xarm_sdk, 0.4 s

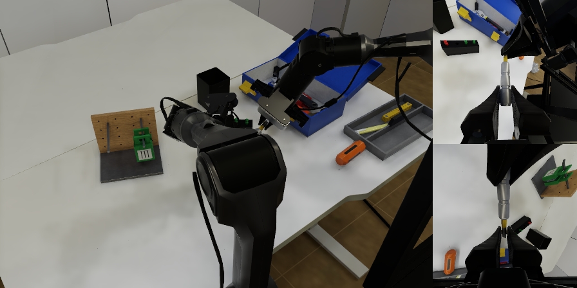R 323 12 176, 32 19 -93, 86 35 37, 9. L 287 97 175, 6 -72 -69, -82 -43 38, 18. Camera -230 524 803, 61 -41 -68, -56 -83 0
right.set_servo_cartesian([323.0, 12.2, 175.7, 158.2, -2.7, 113.2])
right.set_gripper_position(74)
left.set_servo_cartesian([287.4, 97.2, 174.9, 151.0, -38.0, -43.1])
left.set_gripper_position(152)

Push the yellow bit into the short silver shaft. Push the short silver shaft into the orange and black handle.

right.set_servo_cartesian([321.2, 16.3, 175.8, 158.0, -3.5, 113.6])
right.set_gripper_position(0)
left.set_servo_cartesian([287.3, 95.1, 174.1, 150.9, -37.9, -43.0])
left.set_gripper_position(0)
